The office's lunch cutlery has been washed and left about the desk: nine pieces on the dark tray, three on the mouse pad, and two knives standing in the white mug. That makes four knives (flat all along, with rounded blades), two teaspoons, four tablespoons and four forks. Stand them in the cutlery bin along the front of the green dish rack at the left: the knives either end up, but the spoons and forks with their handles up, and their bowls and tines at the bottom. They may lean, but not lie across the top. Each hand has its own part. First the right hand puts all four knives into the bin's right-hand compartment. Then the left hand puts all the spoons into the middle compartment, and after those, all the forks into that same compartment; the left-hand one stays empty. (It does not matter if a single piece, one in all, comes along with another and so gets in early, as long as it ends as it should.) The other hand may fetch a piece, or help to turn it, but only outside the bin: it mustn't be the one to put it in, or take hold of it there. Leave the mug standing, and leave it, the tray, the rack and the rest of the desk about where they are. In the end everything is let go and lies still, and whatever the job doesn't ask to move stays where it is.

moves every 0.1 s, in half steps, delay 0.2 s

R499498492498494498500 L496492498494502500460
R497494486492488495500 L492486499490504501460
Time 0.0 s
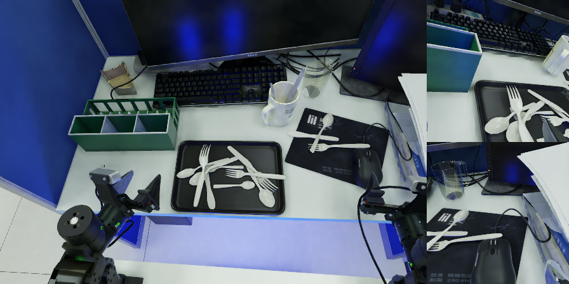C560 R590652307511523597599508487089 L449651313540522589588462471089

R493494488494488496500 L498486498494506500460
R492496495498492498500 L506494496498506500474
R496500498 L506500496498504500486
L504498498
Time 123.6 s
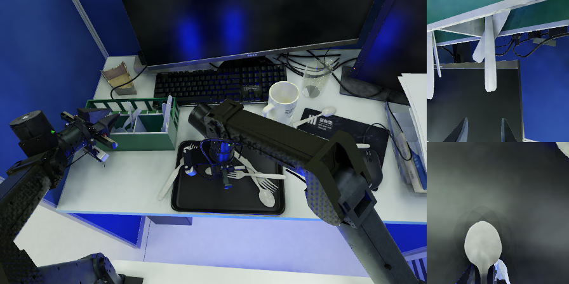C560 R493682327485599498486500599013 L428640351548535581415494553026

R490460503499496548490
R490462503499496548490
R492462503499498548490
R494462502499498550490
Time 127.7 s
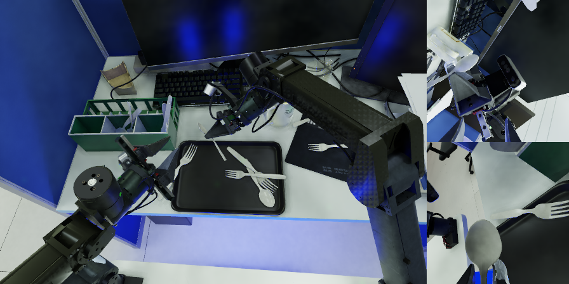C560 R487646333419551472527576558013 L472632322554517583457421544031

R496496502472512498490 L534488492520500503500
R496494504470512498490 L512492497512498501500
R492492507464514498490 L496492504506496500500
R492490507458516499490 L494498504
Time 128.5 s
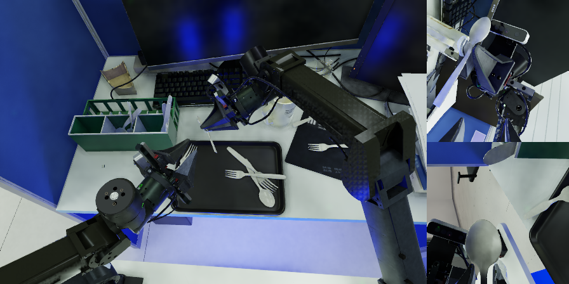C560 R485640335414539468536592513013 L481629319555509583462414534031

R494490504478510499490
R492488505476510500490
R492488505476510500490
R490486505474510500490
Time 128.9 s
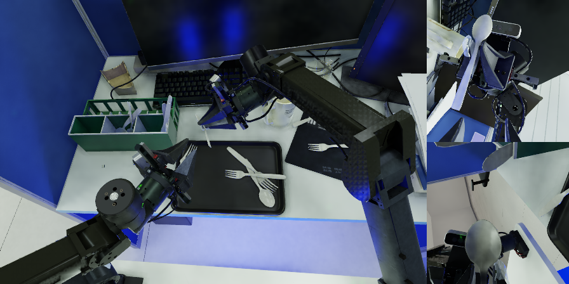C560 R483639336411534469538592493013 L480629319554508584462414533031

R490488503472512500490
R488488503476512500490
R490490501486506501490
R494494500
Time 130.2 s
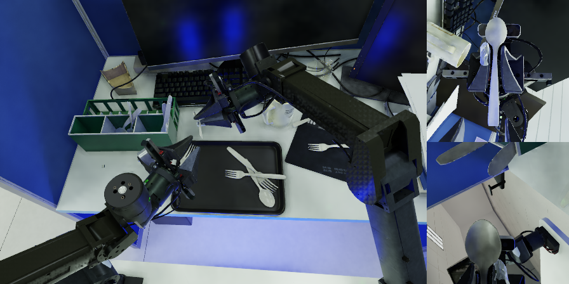C560 R481636337409528471537588470013 L482631323553510584463414534031

L511492511
L511492511
L511494511
L513494513
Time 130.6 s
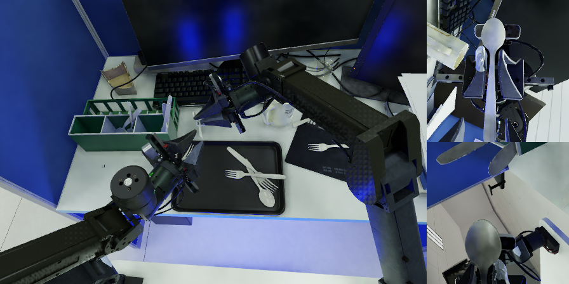C560 R481636337409528471536588470013 L484631326553509584462414534031

L511494511
L506492506502500498469
L504492502502500498469
L502492502502500498482
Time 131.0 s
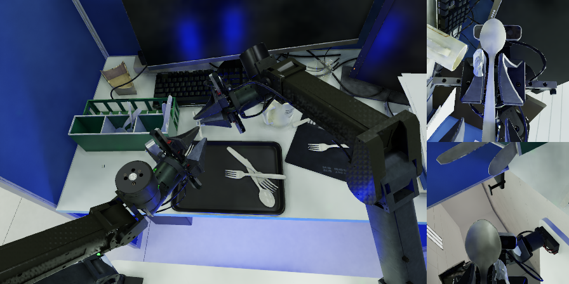C560 R481636337409528471536588470013 L485631328553509584462414534025

L504496500502502500493
L504496500500502500493
L502498500500502500493
hold
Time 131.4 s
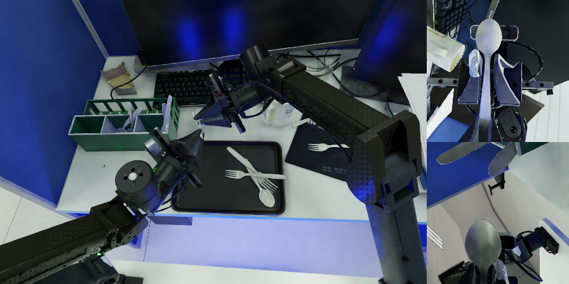C560 R481636337409528471536588470013 L485631329553508585462414532008

L504498498
L504498498
hold
R500500498500500500518 L502498500500502500504
R500500498500500500518
R510498503500500500514
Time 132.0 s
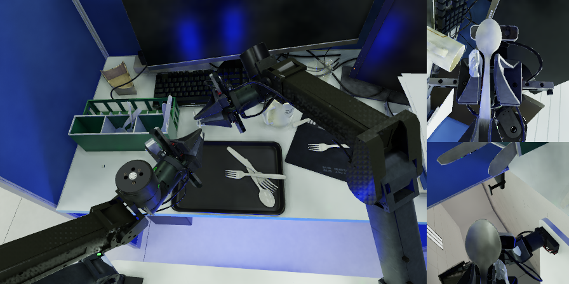C560 R481636337408528471536588470014 L485631329553509584462414533008

R523492509 L496502500
R545486515 L490492499496494498500
R559484518502502498500 L484482499492492495500
R569486507508504495500 L470466494483488489500
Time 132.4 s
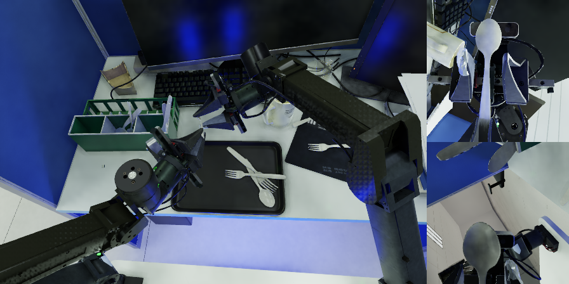C560 R483635337409528470537588470029 L486630328554508584462414533008

R570494493511508491500 L457458491475486486500
R567496478519510487500 L445462490469484484500
R566492474525512484500 L439474490465484486500
R567498476527514482500 L431486493465484486500
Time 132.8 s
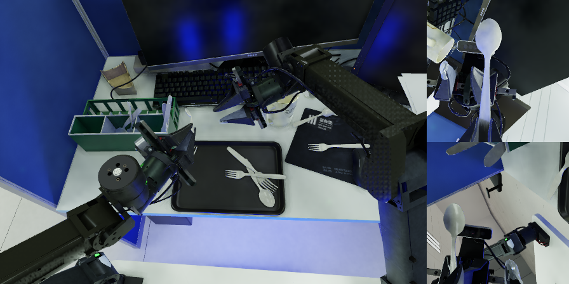C560 R495633337409532474538588472029 L481621326550511586453420538008

R567502478527516482500 L429490493467486486500
R569504477527516482500 L429498495467486484500
R569502477529514482500 L429502495467488484500
R569504477527514482500 L430508499467488482500
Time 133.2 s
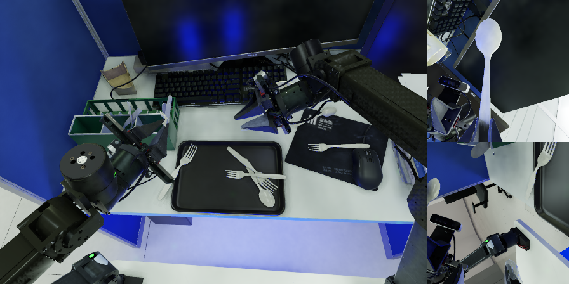C560 R507631331411543487545587481029 L467615325542523588442433545008

R569506475527514482500 L432510500467488482500
R569506477527516480500 L432514506469490482500
R569506477527516480500 L433518510469490482500
R569508477527514480500 L437522514469490480500
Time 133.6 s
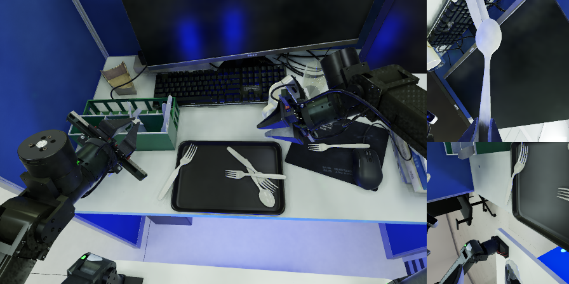C560 R519631324415553502552585491029 L453615326536534587431448550008

R571508477525514480500 L439522518469490480500
R571508477525514480500 L442524526471490480500
R571508475525516480500 L444526530471490482500
R570510473523516480500 L450528537471488482500
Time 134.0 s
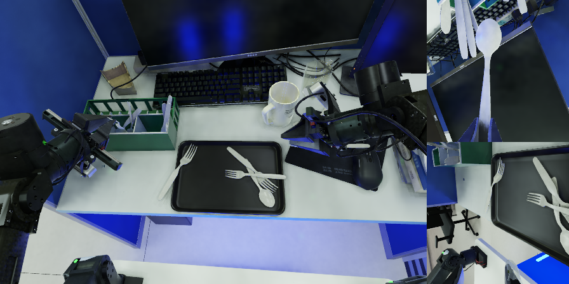C560 R532631319422560518561580499029 L439618330533546582421466551008

R571510475523514480500 L453528543473488482500
R571512475523514480500 L459528551473488480500
R572512471523514480500 L466526554471486480500
R572512471523514480500 L476524556473486480500
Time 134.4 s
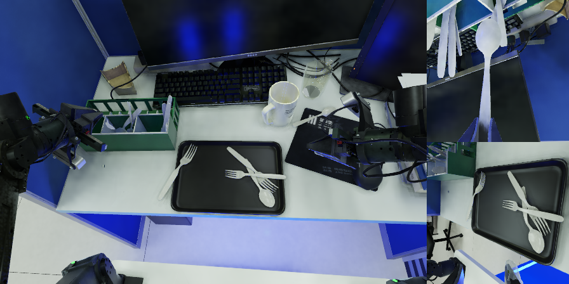C560 R544631313430563534568573505029 L429622338532557576414483548008

R570512471523514478500 L480524555473486480500
R570514471521514479500 L485522551475486484500
R572514471521514479500 L491520545477486485500
R570516469521514481500 L496524532479488489500
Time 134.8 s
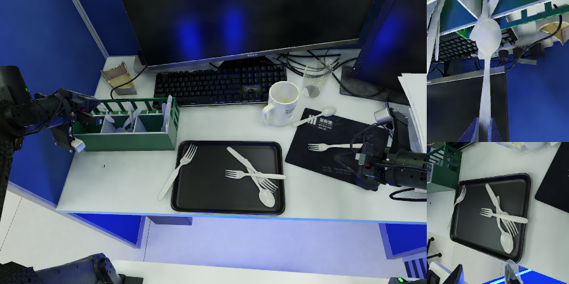C560 R556632307440563549576564510029 L424626350533564569410500543008

R566514468521512483500 L498530526483490491500
R564516468521510483500 L499540512487494493500
R564518468521510483500 L498546504494496496500
R537512480511504489500 L500556500
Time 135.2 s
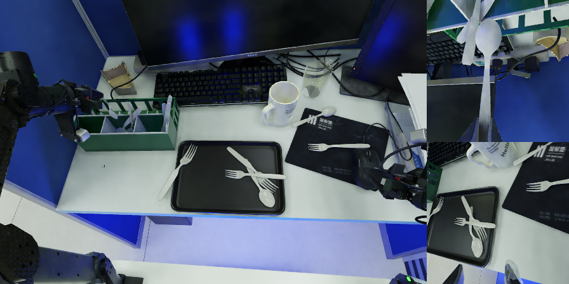C560 R570633301454561564584553510029 L423630356533569564408509538008

R509506491504498494500 L500564500
L498568502
L498564502
R504504500 L498546502
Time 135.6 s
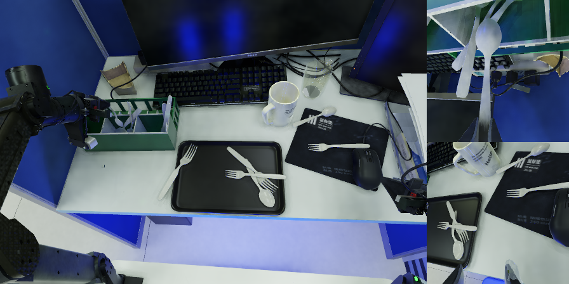C560 R576635298460559570588547511029 L423640356533570563408510537008

R504504500 L498536502
L500536502
L500538498
L500528498
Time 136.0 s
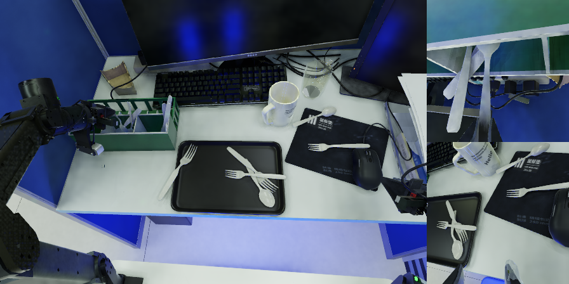C560 R576635298460559570588547511029 L423648357533570564408510537008

L498522500
L500522500
L500524498
L500524496
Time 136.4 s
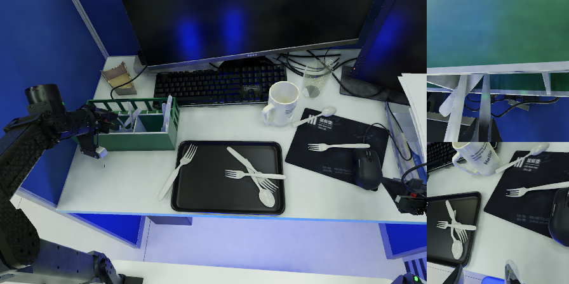C560 R576635298460559570588547511029 L423652357533569564408510537008

L500522496
L500522498
L500516498
L500510498
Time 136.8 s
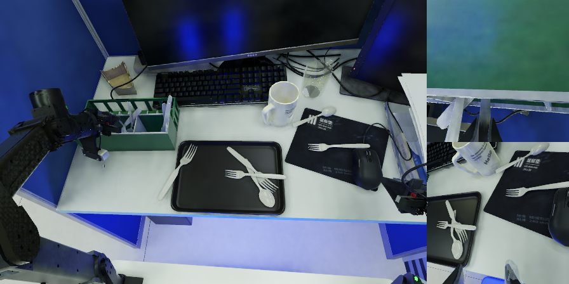C560 R576635298460559570588547511029 L423655357533569564408510537008

L500508496
L500508496
L500508496
L500508496
L500506496
L500504498
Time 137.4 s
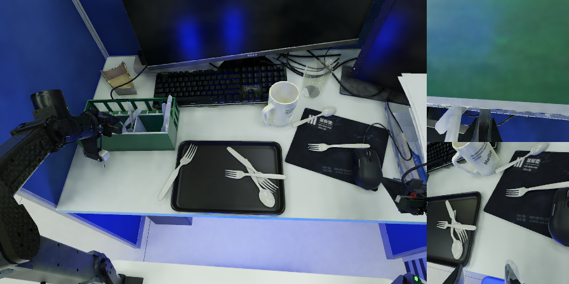C560 R576635298460559570588547511029 L423656357533570564408510537008

hold
hold
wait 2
R496500500502494498500 L500500500498500498516
R492502503502488494500 L500500500498500498516
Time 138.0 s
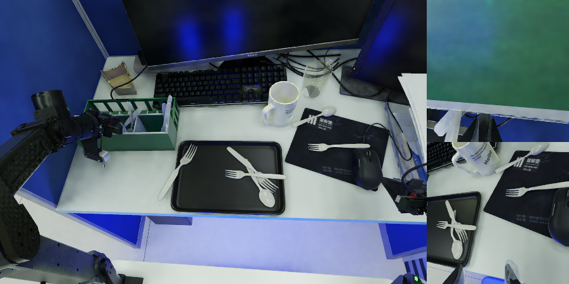C560 R576635298460559570588547511029 L423657356533570564407511536008

R482504503503478486500 L500492496500500500511
R476504504505470480500 L497482492
R476504506508466475500 L493466482
R478506505510464475500 L488456475
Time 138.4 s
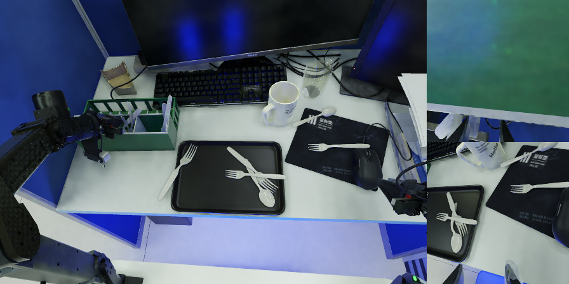C560 R574636298456561566588543519029 L423657356533571563407511536023

R478506505510464475494 L486448465
R478506505512464475494 L487446455
R478506505512464475500 L494466468
R478506505512464475500 L501484486
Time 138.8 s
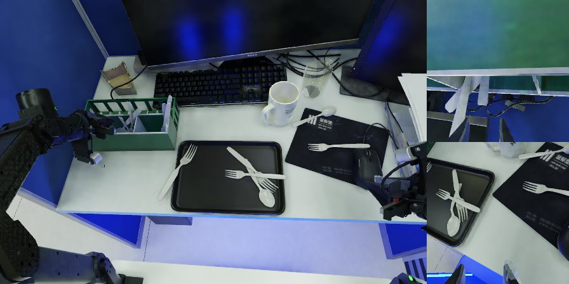C560 R569638298451565558587529541026 L420649351532571563407511535023

R478508503512464475500 L504496498
R478508503512464475500 L504496500
R478508505515464477500 L504494500
R478508507515462479500 L504494500
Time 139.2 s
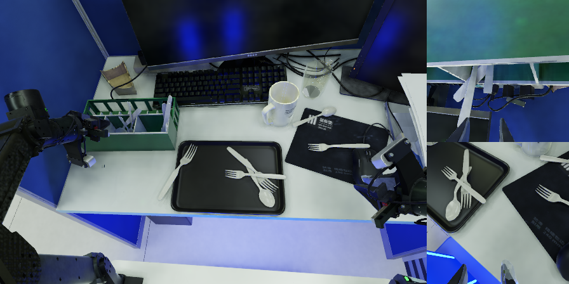C560 R565641298448570549578514561024 L420647348532571563407511535023

R478508505515462479500 L502496500
R476508506515464479500
R476508506517464479500
R478508505515464479500
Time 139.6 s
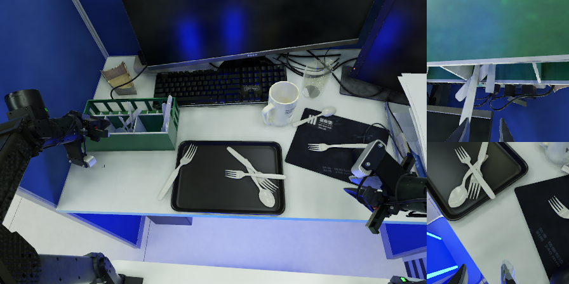C560 R561643299447574541561500579024 L420646348533570563407511536023

R478508505515462479500
R478508507517462481500
R478508507517462481500
R476508508517464481500
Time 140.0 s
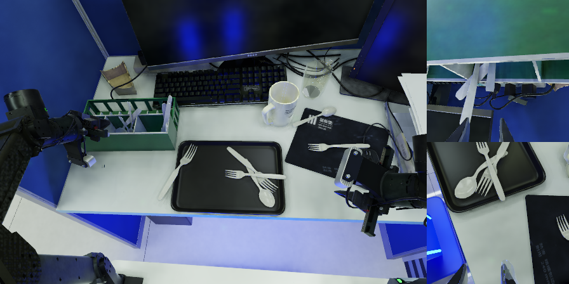C560 R557646299447578534540487591024 L420646348533570563407511536023

R476508506517464481500
R478510505517462483500
R478510507517462483500
R476510508517462483500
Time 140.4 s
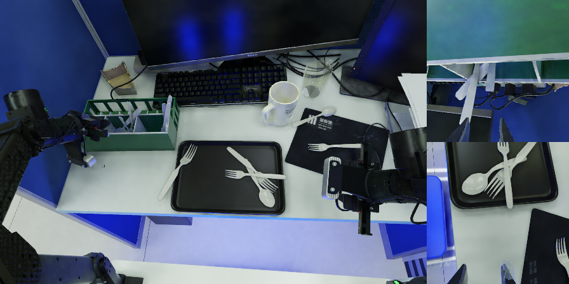C560 R552648300449581528515476596024 L420646348533570563407511536023

R476508508517462483500
R476508508517462483500
R477508510517462483500
R477510510517462483500
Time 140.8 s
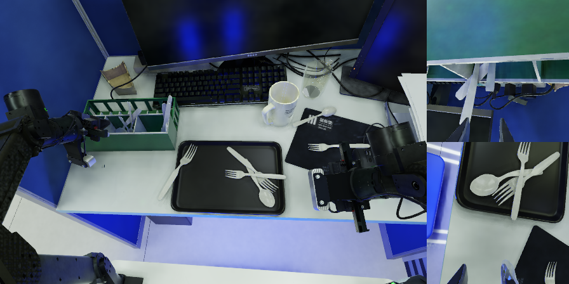C560 R548651300452584523489468594024 L420646348533570563407511536023

R476510508517462485500
R476510508517462485500
R475510510517462485500
R475510510517462485500
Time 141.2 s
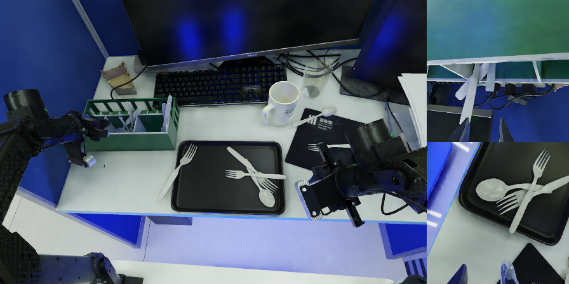C560 R544654301455587519463463585024 L420646348533570563407511536023

R477510510517462485500
R477510510517462485500
R477510510517462485500
R475510512517462485500
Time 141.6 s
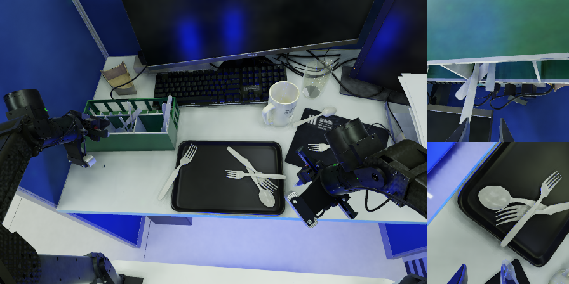C560 R539656303460590517440460569024 L420646348533570563407511536023

R475510512517462485500
R477510512517462483500
R477510512517462483500
R477510512517462485500
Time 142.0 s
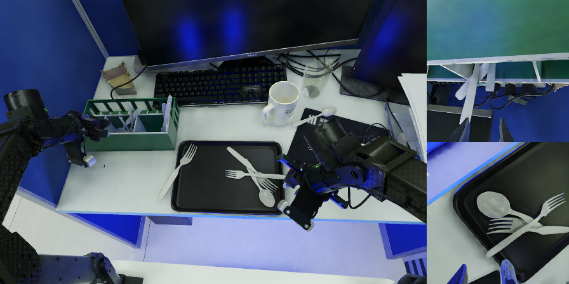C560 R535659304465592515421462549024 L420646348533570563407511536023

R475510514517462485500
R475510514517462483500
R475510516515462483500
R477510514515462483500
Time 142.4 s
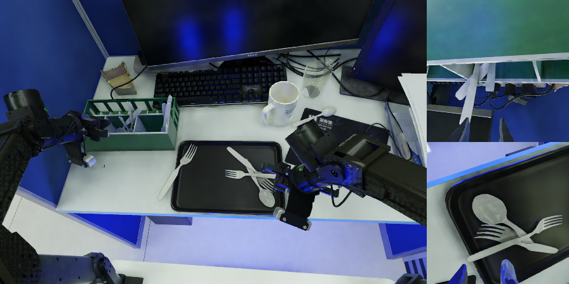C560 R530662306471594516409467525024 L420646348533570563407511536023

R477510516515462483500
R477510516515462483500
R477510518515462483500
R477510518515462481500
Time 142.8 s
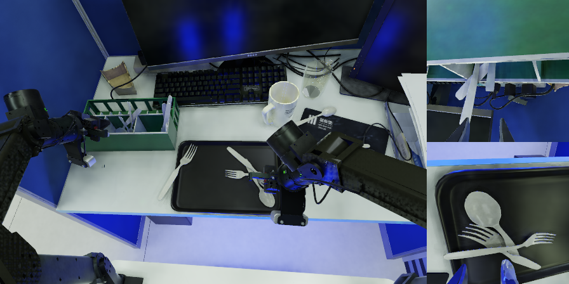C560 R526665308477596517403477499024 L420646348533570563407511536023

R479508517515464483500
R483506517513468485500
R487504515509474487500
R493502509505486492500
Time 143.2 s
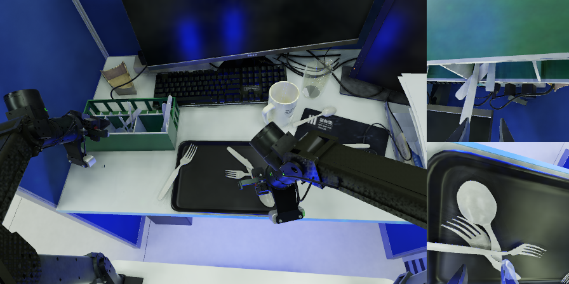C560 R521667311482597519404487475024 L420646348533570563407511536023

R492500507505488492500
R493500509507484489500
R491502511507482489500
R493504511507482489500
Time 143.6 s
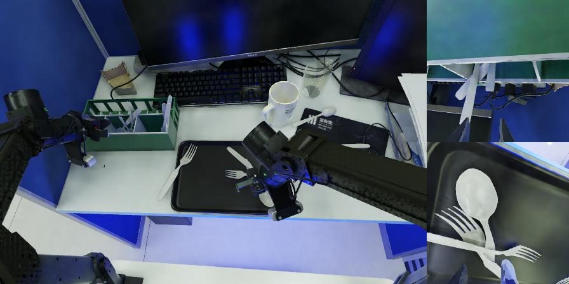C560 R519668313485597521407493464024 L420646348533570563407511536023

R495502508505488492500
R498498504504494496500
R500496502
R502496502
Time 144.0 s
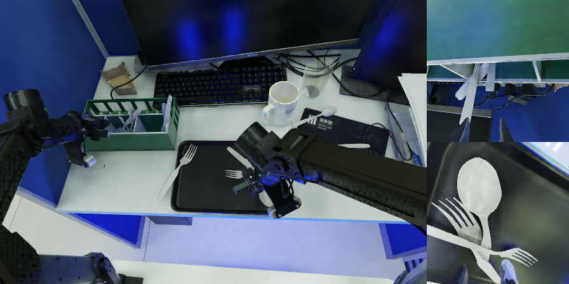C560 R518669314488597522410499456024 L420646348533570563407511536023

R502496502
R502496502
hold
hold
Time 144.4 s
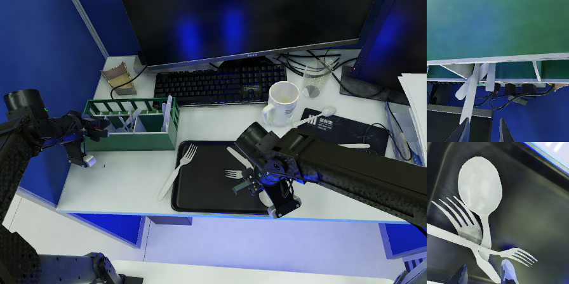C560 R518669314488597522411499455024 L420646348533570563407511536023

hold
R498514502
R496532504
R496552506
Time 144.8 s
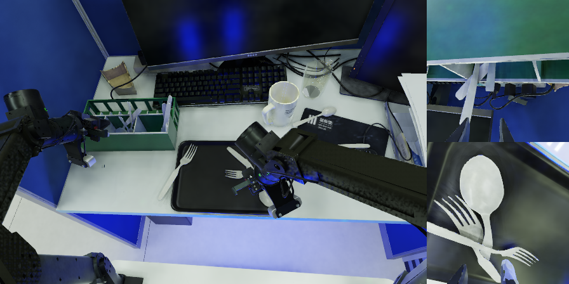C560 R518669315488597523411500455024 L420646348533570563407511536023

R497562508
R497552508
R497542508
R496524506
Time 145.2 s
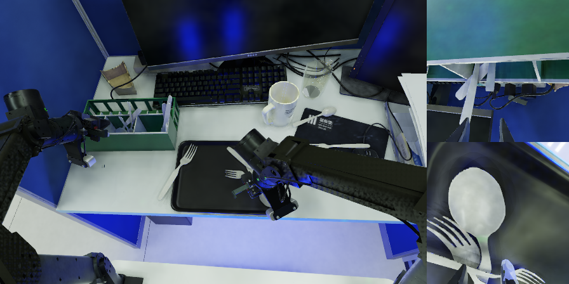C560 R517678315488597523411500455024 L420646348533570563407511536023

R498512502
R500506500500500500477
R502506500498500498477
R502506500498500498490
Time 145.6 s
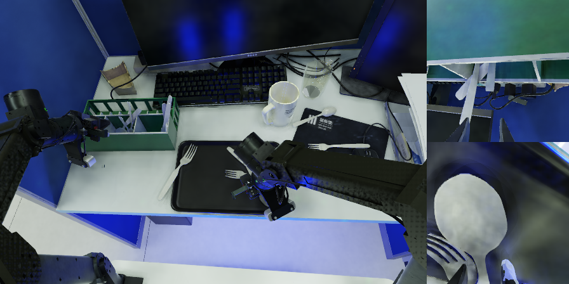C560 R517681316488596523411500455018 L420646348533570563407511536023

R502504500498500500493
R502504498498500500493
R502504498498500500493
R502496496492500497493
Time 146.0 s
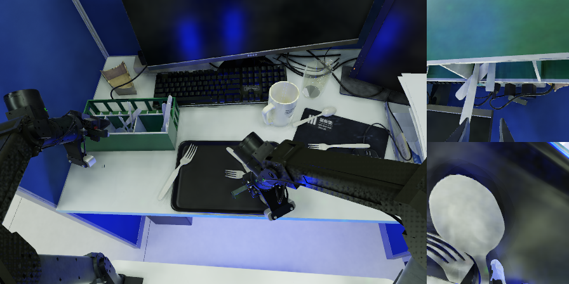C560 R517681317488597523411500455008 L420646348533570563407511536023

R502486496486500495493
R505476490473500490493
R505470486463500486493
R507474484465500488493
R509480479471500490493
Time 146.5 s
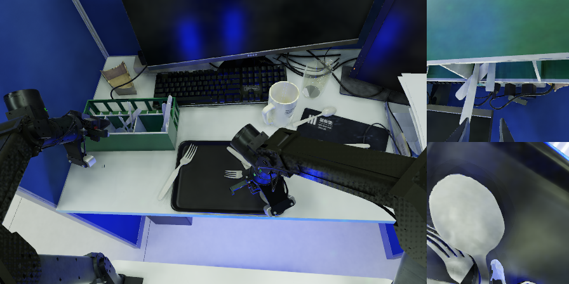C560 R517678316492599512410499455008 L420646348533570563407511536023

R509482479475498492493
R505480484477498491493
R509472479469500490493
R510468471459500487493
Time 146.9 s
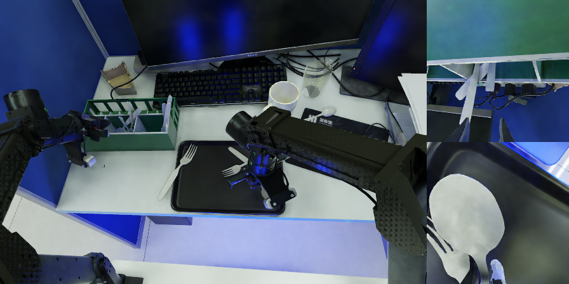C560 R517675315499600496410497456008 L420646348533570563407511536023

R516464463455500485493
R517462457455498483493
R525458448465500488493
R530456442475500492493
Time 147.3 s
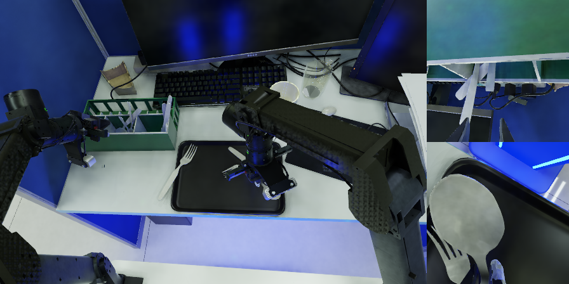C560 R518670312506596474410494457008 L420646348533570563407511536023

R536450439488500497493
R536446441
R521462460
R507482482
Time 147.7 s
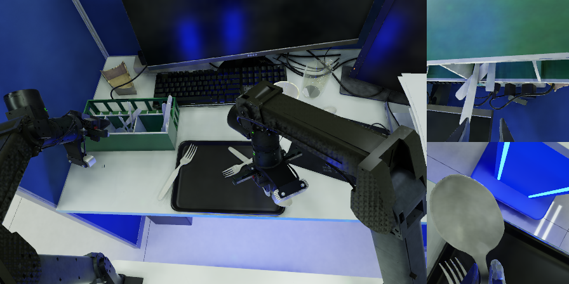C560 R524663303511592462410493458008 L420646348533570563407511536023

R501494492
R499494492
R499494492
R500494494
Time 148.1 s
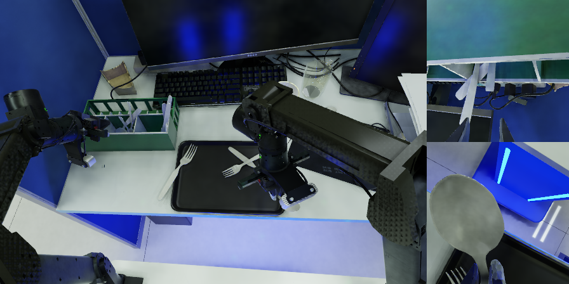C560 R526660300511592462410493457008 L420646348533570563407511536023

R500494494
R500496496
R500496498
hold
hold
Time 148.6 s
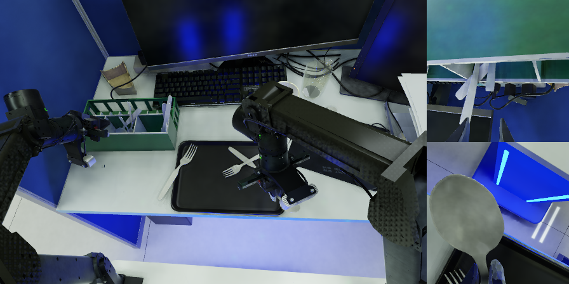C560 R526660299511591461410493457008 L420646348533570563407511536023

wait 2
R496494502506498498493 L504496494502506502500
R490488505512496497493 L505494488504512504500
R483478511526490494493 L514488475511524507500
R477472516536488492493 L522486466517532511500
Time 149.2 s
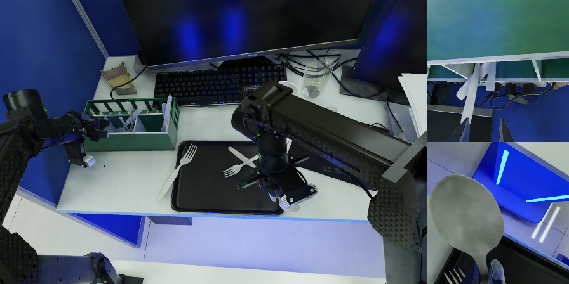C560 R525659299511592463410493456008 L420646347534570563408510538023

R471470520542486491493 L532486464519538513509
R470470524544488493493 L534486466519540515509
R470472528546488493493 L538486467519540515505
R468470528546488493493 L540488469519540515500
